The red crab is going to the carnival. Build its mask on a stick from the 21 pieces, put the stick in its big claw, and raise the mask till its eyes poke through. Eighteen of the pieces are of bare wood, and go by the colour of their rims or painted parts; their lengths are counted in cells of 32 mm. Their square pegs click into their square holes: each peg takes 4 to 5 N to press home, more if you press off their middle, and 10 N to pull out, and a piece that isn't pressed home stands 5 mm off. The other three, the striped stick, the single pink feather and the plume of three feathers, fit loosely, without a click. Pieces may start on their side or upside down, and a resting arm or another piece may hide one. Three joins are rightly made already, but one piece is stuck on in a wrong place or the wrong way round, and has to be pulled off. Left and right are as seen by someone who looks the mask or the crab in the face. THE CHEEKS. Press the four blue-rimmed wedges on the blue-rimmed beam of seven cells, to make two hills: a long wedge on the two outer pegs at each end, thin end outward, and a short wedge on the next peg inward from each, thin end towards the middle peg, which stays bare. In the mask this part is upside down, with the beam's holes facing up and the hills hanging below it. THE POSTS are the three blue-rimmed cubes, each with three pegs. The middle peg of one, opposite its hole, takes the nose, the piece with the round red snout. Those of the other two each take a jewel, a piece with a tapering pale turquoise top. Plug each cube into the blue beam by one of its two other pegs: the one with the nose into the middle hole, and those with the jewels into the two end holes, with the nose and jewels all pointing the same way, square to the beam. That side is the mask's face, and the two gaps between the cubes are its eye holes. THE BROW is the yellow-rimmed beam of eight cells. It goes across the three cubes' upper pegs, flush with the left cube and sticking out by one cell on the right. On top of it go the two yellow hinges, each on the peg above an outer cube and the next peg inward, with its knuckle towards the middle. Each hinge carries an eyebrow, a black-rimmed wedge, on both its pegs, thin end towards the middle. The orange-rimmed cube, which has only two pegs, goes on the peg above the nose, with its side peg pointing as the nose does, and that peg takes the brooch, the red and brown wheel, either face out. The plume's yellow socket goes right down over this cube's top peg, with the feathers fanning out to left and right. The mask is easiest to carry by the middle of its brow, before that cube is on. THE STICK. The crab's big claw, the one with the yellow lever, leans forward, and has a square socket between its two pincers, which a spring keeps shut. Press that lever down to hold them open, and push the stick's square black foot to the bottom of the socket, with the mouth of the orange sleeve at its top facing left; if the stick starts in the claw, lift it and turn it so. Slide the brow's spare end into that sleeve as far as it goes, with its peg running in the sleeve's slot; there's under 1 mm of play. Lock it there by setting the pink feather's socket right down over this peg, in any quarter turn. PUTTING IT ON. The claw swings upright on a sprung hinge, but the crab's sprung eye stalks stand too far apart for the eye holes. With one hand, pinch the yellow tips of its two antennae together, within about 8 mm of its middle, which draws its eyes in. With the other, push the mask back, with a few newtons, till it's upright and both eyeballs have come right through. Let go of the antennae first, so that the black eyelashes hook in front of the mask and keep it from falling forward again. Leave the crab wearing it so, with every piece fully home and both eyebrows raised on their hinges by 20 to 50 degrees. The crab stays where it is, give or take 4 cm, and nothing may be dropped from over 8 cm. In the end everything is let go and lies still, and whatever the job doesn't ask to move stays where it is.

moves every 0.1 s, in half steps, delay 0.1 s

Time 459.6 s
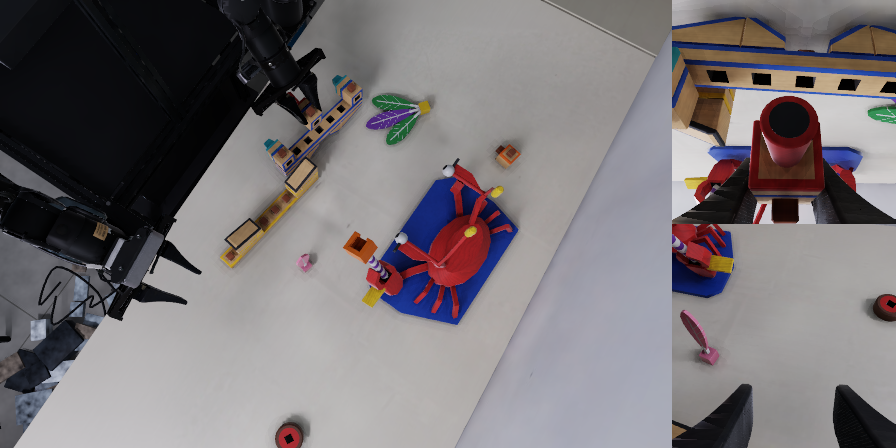C578 R446684265571562466458498409042 L490709347544577453569504572031

R503484500498498494500 L509526506506502498490
R503484500498500494500 L507524507506502498490
R503484500498500494500 L507520507506502498490
R504484499498500494500 L506516508505500496490
